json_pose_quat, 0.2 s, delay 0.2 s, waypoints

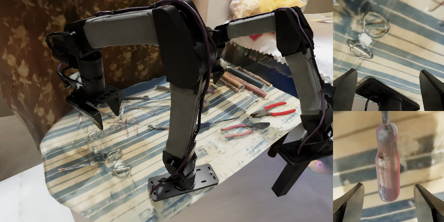R 433 -58 47, 31 1 -95, 10 -100 2, 51. L 185 414 140, 11 10 -99, 69 -72 0, 65. Camera -286 367 523, 75 -22 -63, -28 -96 0
{"right": {"position": [0.433, -0.058, 0.047], "rotation": [0.001, 0.987, 0.049, 0.156], "gripper": 0.051}, "left": {"position": [0.185, 0.414, 0.140], "rotation": [0.027, -0.925, -0.373, -0.068], "gripper": 0.065}}

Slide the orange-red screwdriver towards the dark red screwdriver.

{"right": {"position": [0.437, -0.056, 0.029], "rotation": [0.001, 0.986, 0.039, 0.162], "gripper": 0.050}, "left": {"position": [0.185, 0.414, 0.141], "rotation": [0.027, -0.924, -0.375, -0.069], "gripper": 0.066}}
